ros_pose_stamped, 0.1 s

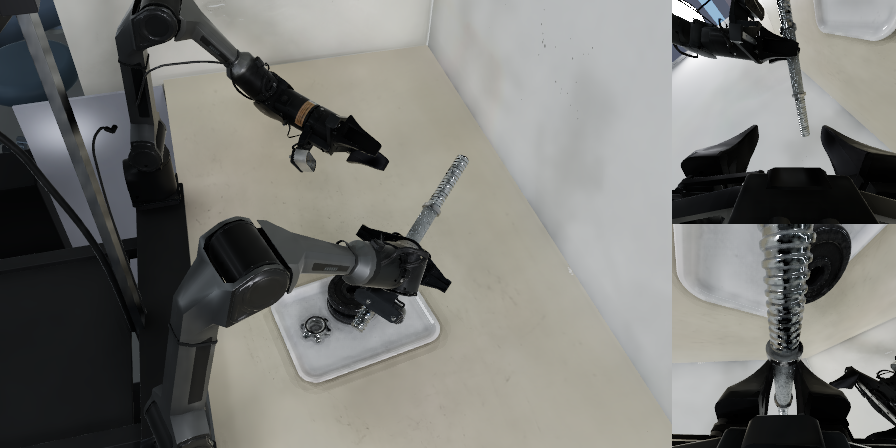R 392 -62 140, 29 67 -69, -70 64 33, 25. L 386 92 231, 65 -74 -15, 33 45 -83, 85. Camera 98 -745 994, 17 66 -73, 97 -25 0
right_pose: {position: {x: 0.3921, y: -0.0616, z: 0.1404}, orientation: {x: -0.312, y: 0.863, z: 0.288, w: 0.273}}
right_gripper: {position: 0.0248}
left_pose: {position: {x: 0.3860, y: 0.0916, z: 0.2307}, orientation: {x: -0.053, y: 0.755, z: -0.520, w: 0.396}}
left_gripper: {position: 0.0847}

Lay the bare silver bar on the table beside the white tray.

right_pose: {position: {x: 0.3922, y: -0.1023, z: 0.1508}, orientation: {x: -0.306, y: 0.873, z: 0.245, w: 0.290}}
right_gripper: {position: 0.0000}
left_pose: {position: {x: 0.3837, y: 0.0984, z: 0.1980}, orientation: {x: -0.082, y: 0.782, z: -0.498, w: 0.365}}
left_gripper: {position: 0.0839}
